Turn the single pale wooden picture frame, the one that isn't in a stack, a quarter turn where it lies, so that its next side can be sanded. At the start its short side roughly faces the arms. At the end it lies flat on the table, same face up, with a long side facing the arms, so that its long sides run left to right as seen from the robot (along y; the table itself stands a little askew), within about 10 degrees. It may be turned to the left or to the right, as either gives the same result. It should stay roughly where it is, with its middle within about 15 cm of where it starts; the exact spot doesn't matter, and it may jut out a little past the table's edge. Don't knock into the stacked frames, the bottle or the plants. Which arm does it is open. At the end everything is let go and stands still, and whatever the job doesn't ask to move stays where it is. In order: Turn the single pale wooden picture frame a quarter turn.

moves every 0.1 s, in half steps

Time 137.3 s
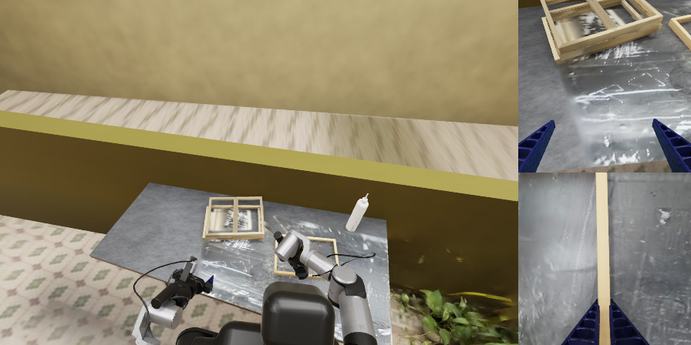C545 R567812382546589496491500400012e577728337 L448778372529557577593501464104e417753257

R502500500500500500524
R500500500500500500519
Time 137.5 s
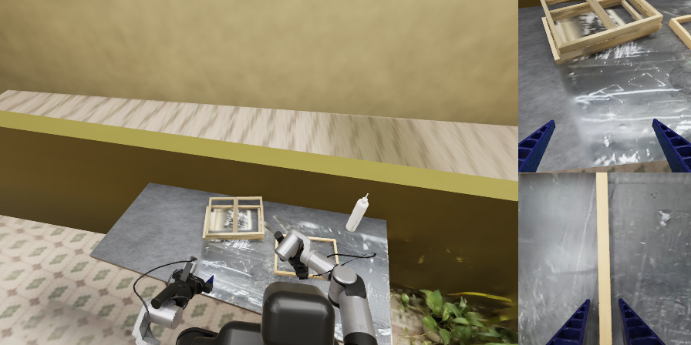C545 R568812382546589495491500400032e577728337 L448778372529557577593501464104e417753257

hold
hold
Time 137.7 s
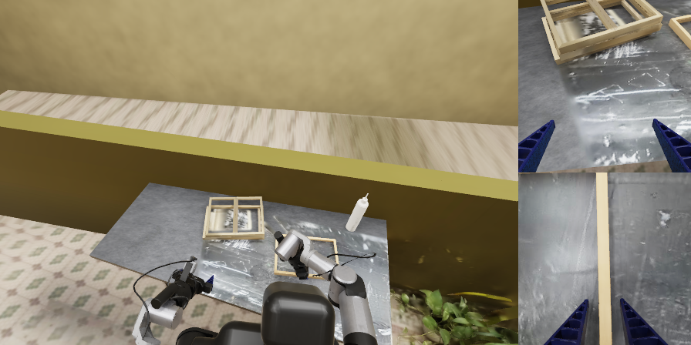C545 R568812382546589495491500400035e577728337 L448778372529557577593501464104e417753257

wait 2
R496480499500500502509
R492460497501500506509
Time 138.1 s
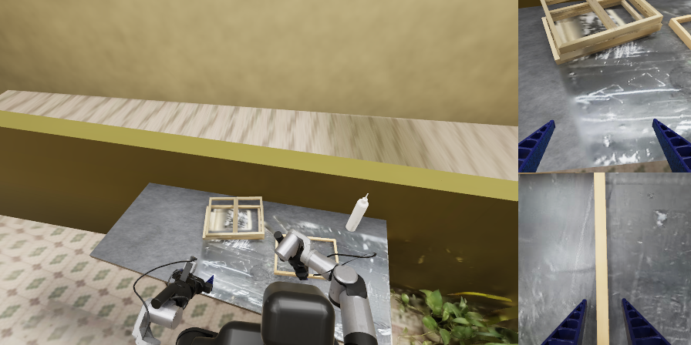C545 R567809382545589495491500400041e579727338 L448778372529557577593501464104e417753257

R489434495502500512513
R486422490502500514508
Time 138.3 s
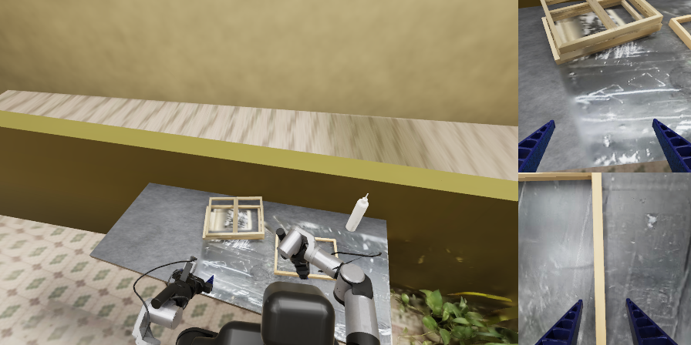C545 R567803381542591495490499401048e584723338 L448778372529557577593501464104e417753257

R487418480502498514512
R484422470502498516509e558440496
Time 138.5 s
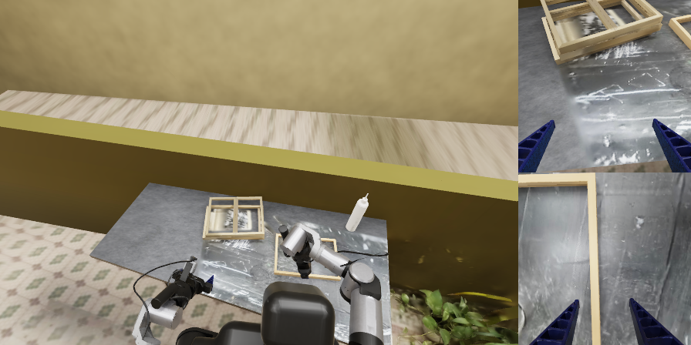C545 R565795378536593495490499401056e589719338 L448778372529557577593501464104e417753257

R487432465502498514506e556438494
R495440466503498510500
